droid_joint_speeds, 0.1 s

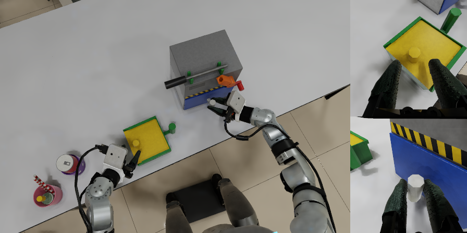R joints -32 -30 16 43 26 0 43, 407 -129 70, 67 66 -34, 70 -71 0, 20. L joints -24 59 -6 -11 -34 56 -38, 338 168 101, 59 -51 -63, -65 -76 0, 37. Camera 175 81 869, 28 -10 -96, -33 -94 0

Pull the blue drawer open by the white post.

[0.72, -0.22, -0.05, -1.24, 0.12, 0.42, -0.30, 1.00, 0.00, 0.00, 0.00, 0.00, 0.00, 0.00, 0.00, 0.51]
